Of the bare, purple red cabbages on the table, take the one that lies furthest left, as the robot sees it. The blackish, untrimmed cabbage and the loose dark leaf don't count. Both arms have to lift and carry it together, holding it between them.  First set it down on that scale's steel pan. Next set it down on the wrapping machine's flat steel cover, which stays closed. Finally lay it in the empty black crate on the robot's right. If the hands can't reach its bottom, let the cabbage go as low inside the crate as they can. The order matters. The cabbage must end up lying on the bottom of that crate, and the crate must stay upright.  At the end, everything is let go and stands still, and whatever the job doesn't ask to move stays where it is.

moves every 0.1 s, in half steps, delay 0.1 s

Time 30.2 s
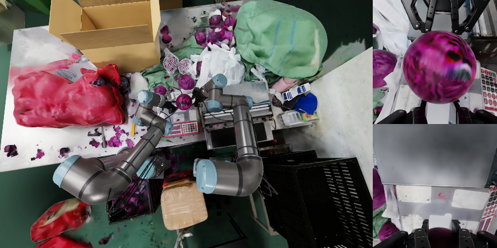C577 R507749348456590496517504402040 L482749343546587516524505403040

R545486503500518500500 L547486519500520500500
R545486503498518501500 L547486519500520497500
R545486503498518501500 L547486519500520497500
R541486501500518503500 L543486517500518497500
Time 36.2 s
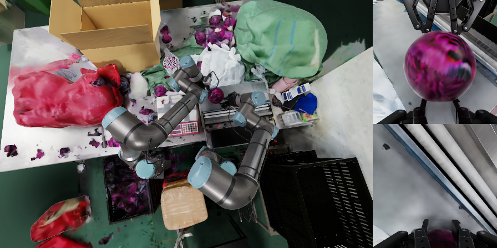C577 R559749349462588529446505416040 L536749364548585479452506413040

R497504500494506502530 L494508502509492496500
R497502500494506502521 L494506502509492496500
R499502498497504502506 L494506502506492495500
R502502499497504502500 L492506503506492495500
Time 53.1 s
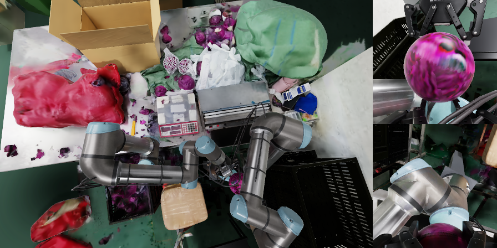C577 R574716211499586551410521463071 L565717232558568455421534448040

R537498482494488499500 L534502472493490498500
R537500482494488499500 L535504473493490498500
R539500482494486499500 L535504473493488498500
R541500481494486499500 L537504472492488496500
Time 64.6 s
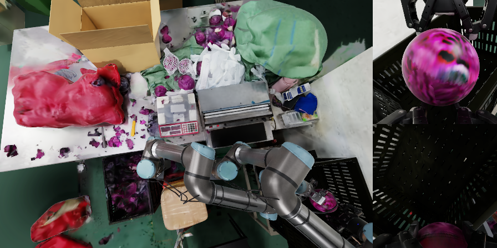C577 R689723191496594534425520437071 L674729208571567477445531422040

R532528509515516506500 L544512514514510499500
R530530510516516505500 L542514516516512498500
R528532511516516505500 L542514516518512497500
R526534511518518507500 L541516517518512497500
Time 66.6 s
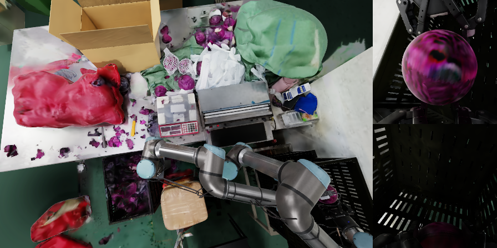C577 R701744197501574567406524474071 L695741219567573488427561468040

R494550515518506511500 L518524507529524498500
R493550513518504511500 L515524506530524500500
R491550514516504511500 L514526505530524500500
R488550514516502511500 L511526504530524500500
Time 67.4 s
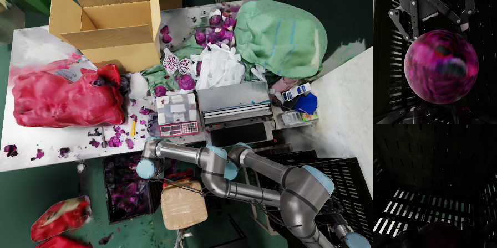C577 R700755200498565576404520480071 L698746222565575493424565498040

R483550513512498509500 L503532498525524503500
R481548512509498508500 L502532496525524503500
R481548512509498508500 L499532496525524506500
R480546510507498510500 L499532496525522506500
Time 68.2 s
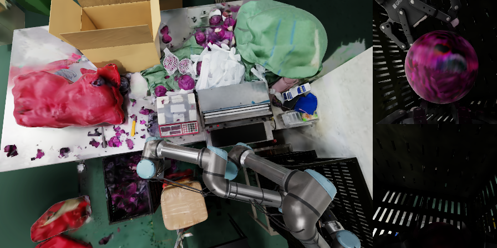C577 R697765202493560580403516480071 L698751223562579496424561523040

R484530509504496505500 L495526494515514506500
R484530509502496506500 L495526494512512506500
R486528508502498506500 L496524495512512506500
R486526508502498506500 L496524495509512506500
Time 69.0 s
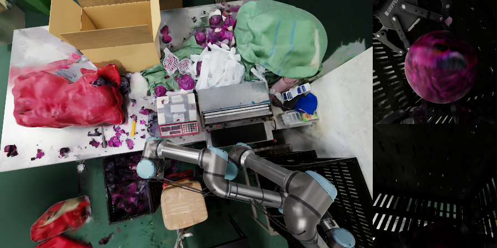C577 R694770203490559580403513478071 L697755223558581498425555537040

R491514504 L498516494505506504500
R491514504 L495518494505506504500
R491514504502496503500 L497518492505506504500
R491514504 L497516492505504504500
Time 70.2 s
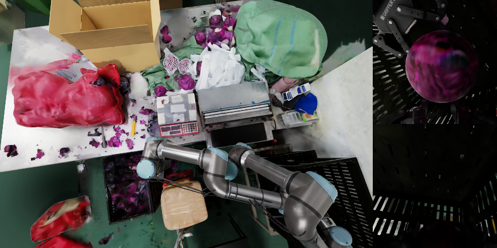C577 R693773203487558580403511477071 L696758223556583500425550543040

R492510506 L498514494504504502500
R492510506 L498516494504504502500
R494508505 L498514494
R494508505 L498514494
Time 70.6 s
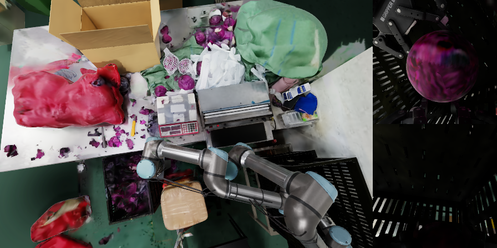C577 R692774204486558580403510476071 L696758223555583501425549544040

R495506504 L498512494
R495506504 L498510494
R496504505 L500508493
R496504505 L500508493
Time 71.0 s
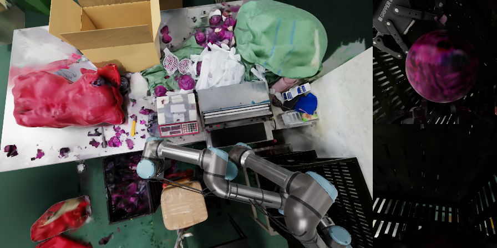C577 R692775204486558580403510476071 L696759223555583501425549545040

R496504505 L500506493
R496504505 L500506493
R498504504 L500506493
R498504504 L500506493
R498504504 L500508493
R498504504 L500508493
R498502504 L500508493
R498502504 L500508493
R497502502 L500508493501502502506
L500508493501502502506
R498502501501500502506 L501508494500502503511
R498502501501500502506 L499508496500502503511
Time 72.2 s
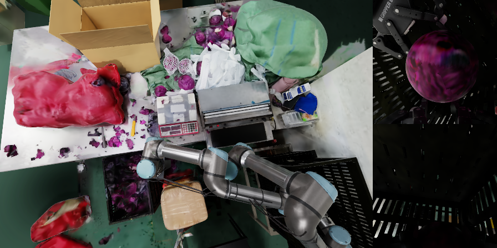C577 R692775204486558580403510476071 L696759223555584501425549545042

R500502500501500502510 L500510497500500503513
R502504499501500502510 L500510500498500501511
R500504497500500500510 L501508502500500500514
R500504497500500500507 L502506503500500500512
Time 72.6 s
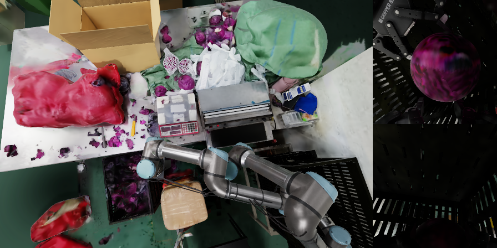C577 R692775204486558580403510476078 L696759223554584501425548545053

R500502497500500500509 L501506504500500500513
R500502497500500500507 L502508506500500500511
R506492495500500497505 L504498505496496498527
R511482494500502497500 L505488504491492494525
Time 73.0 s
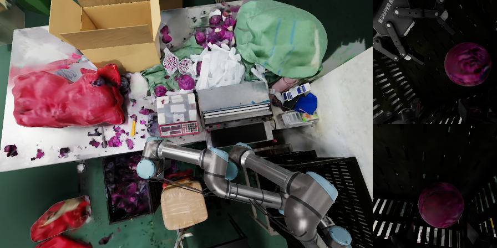C577 R692775203486558580403510476086 L696759223555584500425548545067

R515472493501504494500 L507480502487488493521
R518464494500504493500 L508474501483484491520
R518462494500506493500 L508468501483484491508
R518458491500504493500 L508466501483482491500
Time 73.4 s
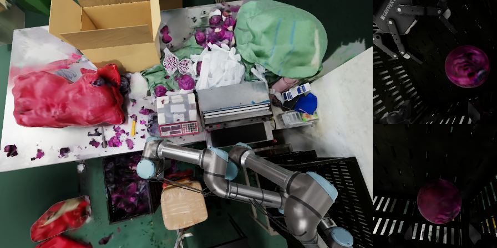C577 R694772203488558581403512477088 L697757222557582498425553539088

R518456491498504494500 L507466502481482492500
R518454491497504492500 L506466501481480492500
R518456491497504492500 L504468502481482492500
R517454492495504494500 L504468502480480493500
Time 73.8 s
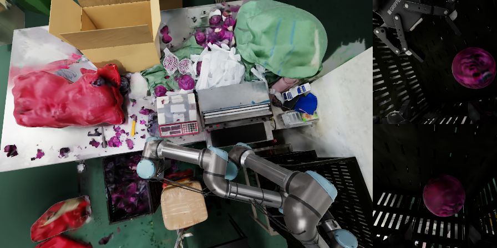C577 R696767202490559580403514478088 L698754222560580497424558530088

R516454491495504494500 L504468502478480494500
R516452491495504494500 L503468500478478494500
R516454491495504494500 L501468502478480494500
R513454490492502493500 L501468502478478494500
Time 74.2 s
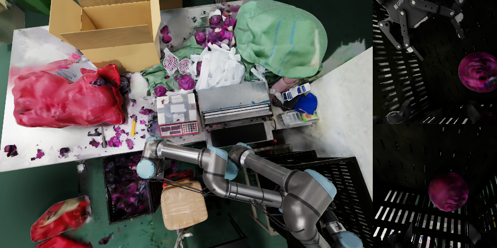C577 R698762201493560580403516480088 L698750222562578495424562518088

R513454490492502493500 L498468501476478495500
R511454492492502493500 L498470501476478495500
R511454492490502493500 L497470500476478498500
R510452490490500493500 L494470499476478498500
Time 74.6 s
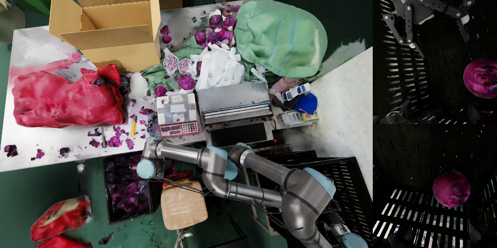C577 R699757200496563578404518480088 L698746221564576493424565506088

R508454491490500493500 L494470499476478498500
R508452491488498491500 L492470499474478499500
R506452491487498493500 L490470497473478498500
R506454491487498493500 L490472497474478499500
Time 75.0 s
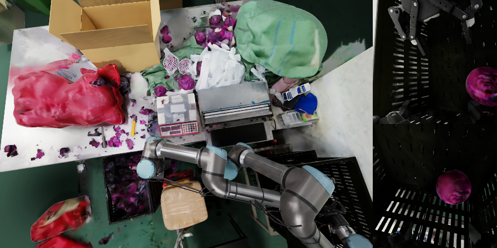C577 R701751199498566575404520479088 L697742221566575491425565490088

R506452491486496491500 L489472496474478499500
R503452490484496492500 L488472494473478501500
R503454490484496492500 L486474495473480501500
R500452490484494492500 L485474494473480501500
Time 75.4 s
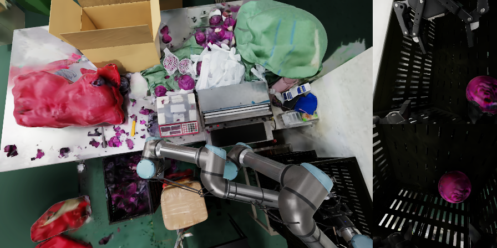C577 R701746198499570571405522477088 L696740220567574489426564478088

R500452490483494491500 L482474493473480501500
R497454490483492491500 L481474492473480501500
R497454490483492491500 L480472490474480502500
R494452489483490491500 L479472489474480502500
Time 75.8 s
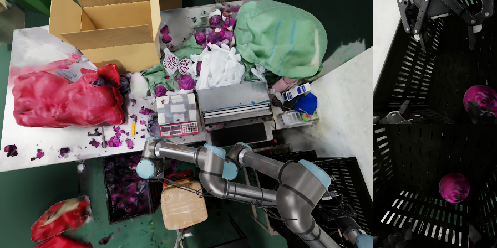C577 R701740197500575567406523473088 L694737219567573486428560465088

R494454489483490491500 L479474489474480502500
R492454489481488492500 L476474485474480502500
R492454489481486492500 L475474484476482501500
R490458490484488492500 L476476485478484501500
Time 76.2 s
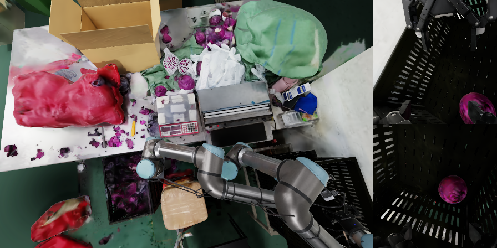C577 R700735195500579561409525468088 L692733217568572484431555453088

R494468492488490494500 L483482491486488501500
R496480495492494496500 L488488494490492500500
R498488497496496498500 L493492498494496499500
R497494500 L494496499
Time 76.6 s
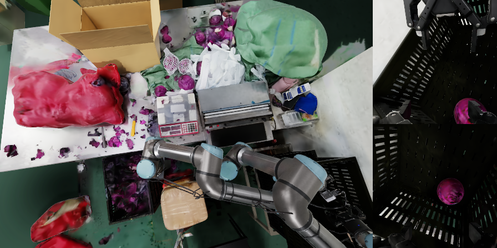C577 R699731194499582557411525463088 L690731216569571483434551445088

R497496500
hold
hold
hold
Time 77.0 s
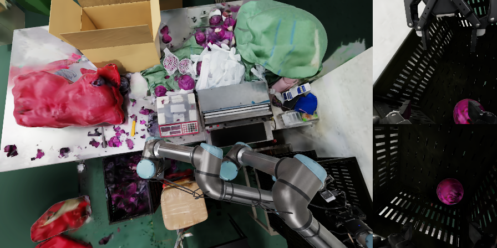C577 R699731194499583556411525462088 L689731216569570482434551444088

hold
hold
hold
hold
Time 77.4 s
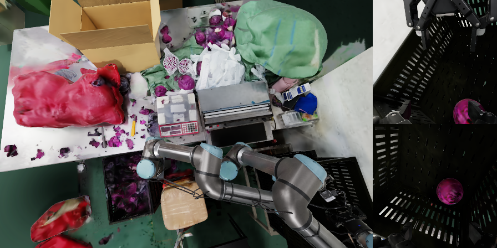C577 R699731194499583556411525462088 L689731216569570482434551444088

hold
hold
hold
hold
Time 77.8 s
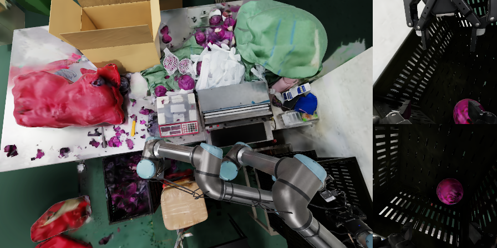C577 R699730194499583556411525462088 L689731216569570482434551444088

hold
hold
hold
hold
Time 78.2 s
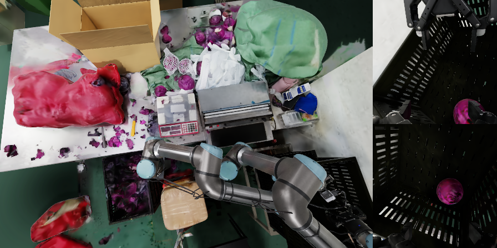C577 R699731194499583556411525462088 L689730216569570482434551444088

hold
hold
hold
hold
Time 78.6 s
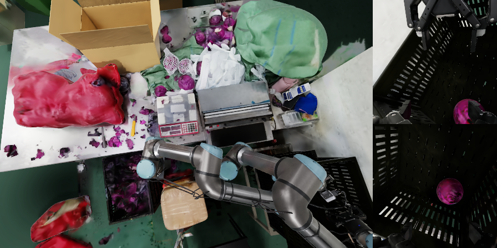C577 R699731194499583556411525462088 L689730216569570482434551444088

done
